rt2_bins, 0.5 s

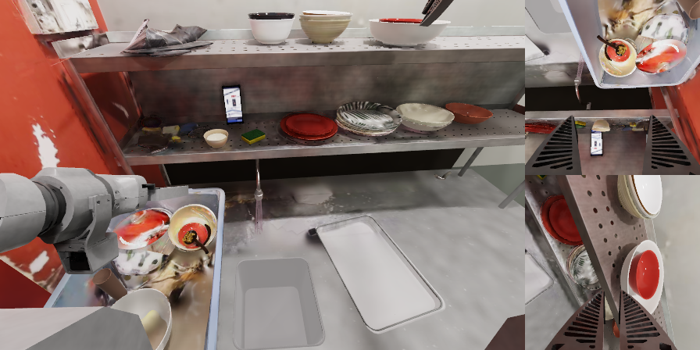R 540 -377 831, 69 -16 -71, 67 -25 70, 25. L 240 261 529, 78 -3 -62, 1 100 -3, 119. Base. Head 0 39. Camera -105 24 852, 78 0 -63, 0 -100 0

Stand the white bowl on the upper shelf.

1 128 128 128 128 128 128 201 128 128 128 128 128 128 0 128 128 128 128 128
